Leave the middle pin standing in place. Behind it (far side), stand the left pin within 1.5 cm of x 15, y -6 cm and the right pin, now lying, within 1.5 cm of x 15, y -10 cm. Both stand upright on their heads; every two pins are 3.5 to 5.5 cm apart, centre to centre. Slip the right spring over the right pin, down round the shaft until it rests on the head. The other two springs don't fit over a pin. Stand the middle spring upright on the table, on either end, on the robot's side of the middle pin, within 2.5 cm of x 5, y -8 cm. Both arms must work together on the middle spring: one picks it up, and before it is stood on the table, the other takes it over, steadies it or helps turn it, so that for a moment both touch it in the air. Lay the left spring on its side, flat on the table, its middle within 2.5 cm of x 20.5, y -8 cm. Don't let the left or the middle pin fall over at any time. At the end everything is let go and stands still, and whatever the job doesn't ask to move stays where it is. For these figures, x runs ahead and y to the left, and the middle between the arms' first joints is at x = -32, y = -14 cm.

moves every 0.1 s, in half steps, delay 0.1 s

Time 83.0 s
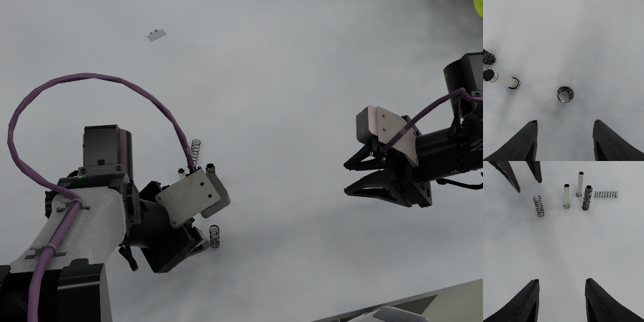C558 R536670348419558504507503600033 L485686336550582528552497415040

R499498504 L451446483510506484500
R499498504 L447444482511506482500
R499498504 L444438486515506483500
R500496502 L456438487515508483500
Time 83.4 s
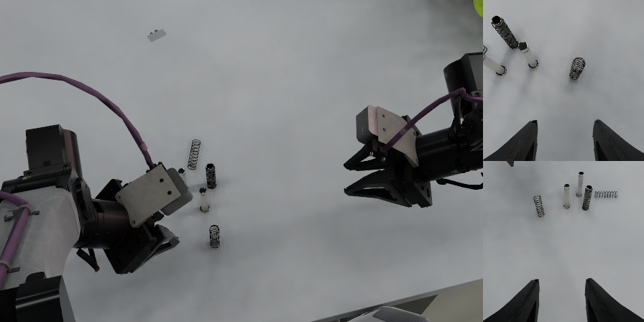C558 R536670348419558504507503600033 L475680334554578531554497416040

L468446488515510483500
R500498502 L474454487512508485500
R499498504 L482462489510508486500
R499498504 L485468492509506488500
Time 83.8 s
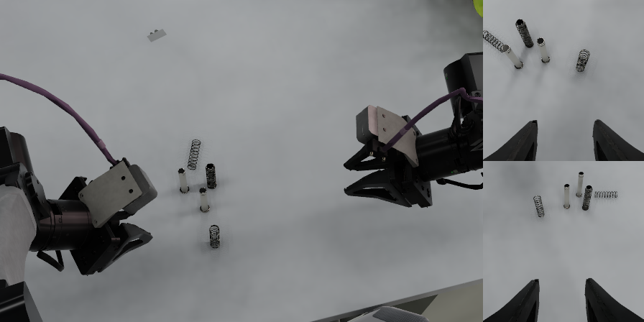C558 R536670348419558504507503600033 L467674332560572535552498415040

L487470495507506489500
L489476495506504491500
L488478497504504491500
L489482495504504491500
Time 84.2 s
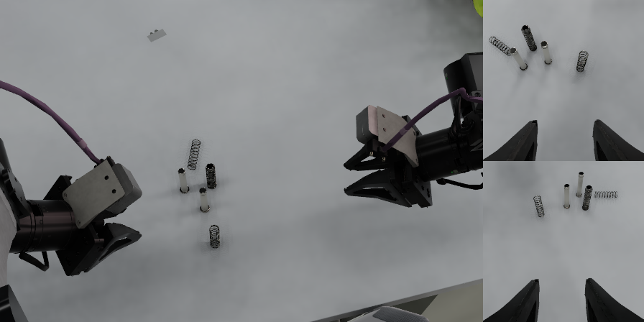C558 R536670348419558504507503600033 L465671331562570536551499414040

L486482497504502491500
L490488498502502490500
L497494497500502492500
L500496500500502492500
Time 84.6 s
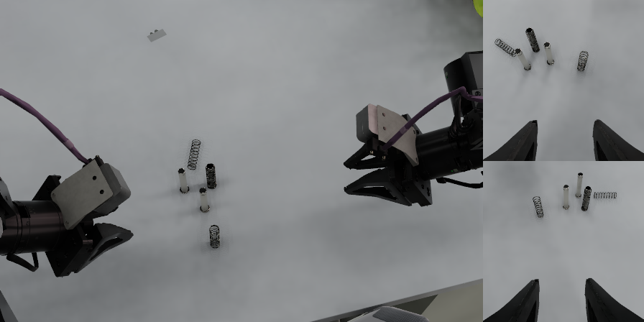C558 R536670349419558505507502600033 L463669331563568538551500414040

L500498500500502494500
L500498502500502494500
L500500502500502494500
L500500502500500494500
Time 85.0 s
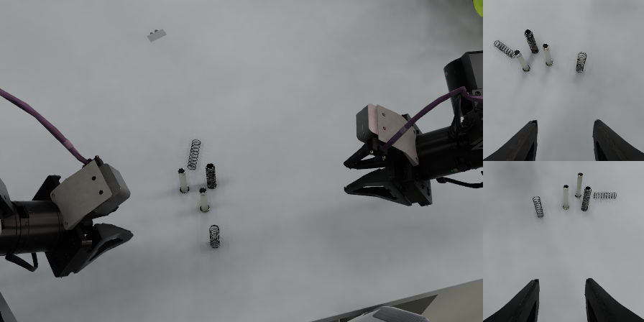C558 R536670349419558505507502600033 L463668331563568537551500414040

L500500502500500494500
L500500502500500494500
hold
hold
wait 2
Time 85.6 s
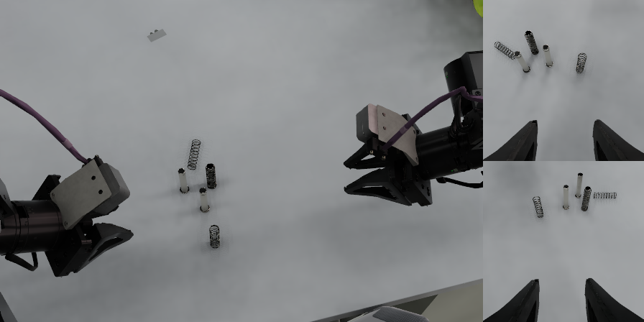C558 R536670349419558505507502600033 L463668331564567537550500414040

hold
hold
hold
hold
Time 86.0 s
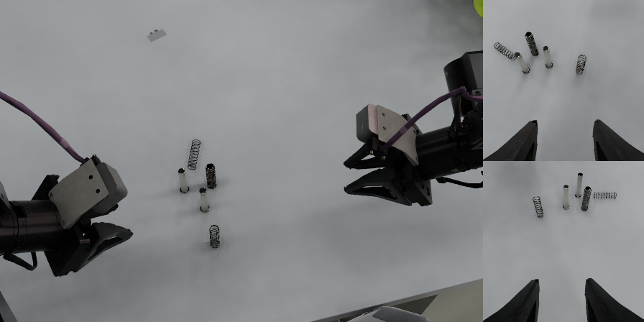C558 R536670349419558505507502600033 L463668331565566537550499414040

hold
hold
hold
hold
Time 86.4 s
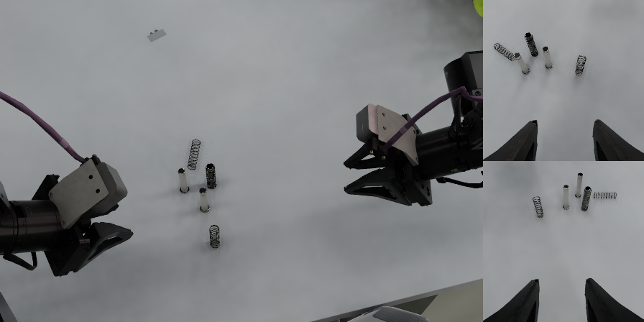C558 R536670349419558505507502600033 L463668331566566537550499414040

done
